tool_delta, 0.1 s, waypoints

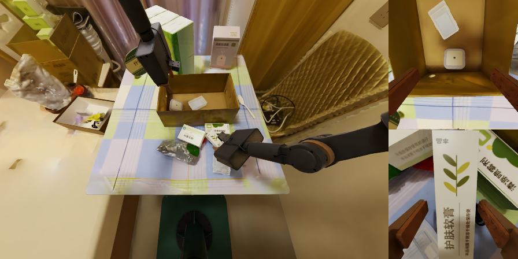R 108 444 132, -33 88 35, 73 0 69, 51. L -91 306 337, 20 98 1, -1 1 -100, 72. Base. Head 0 66. Camera 494, 0 91 41, 100 0 0

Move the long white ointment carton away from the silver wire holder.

R500500502499500500500 L499500500 B500500500 E500499
